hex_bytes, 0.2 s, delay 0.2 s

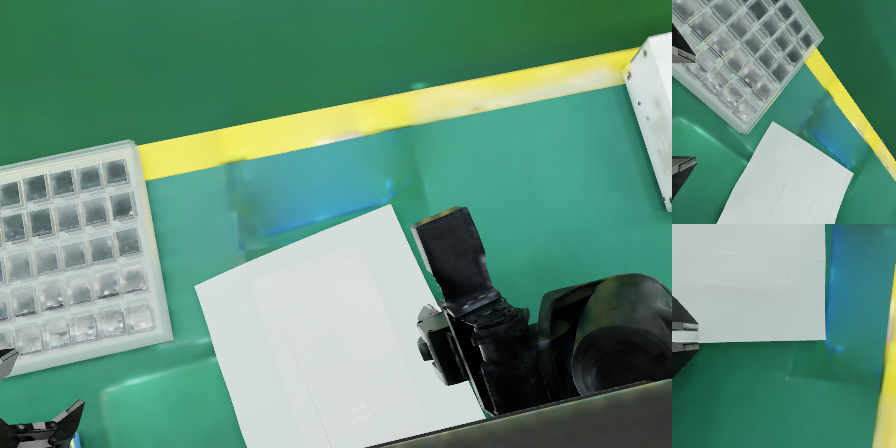R 107 871 125, -15 93 34, 92 1 38, 9. L -260 766 46, 36 79 50, 81 0 -58, 70. Camera 907, 0 97 25, 100 0 0

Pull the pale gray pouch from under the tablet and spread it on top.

800800800800800800FFF80080080080080080058D
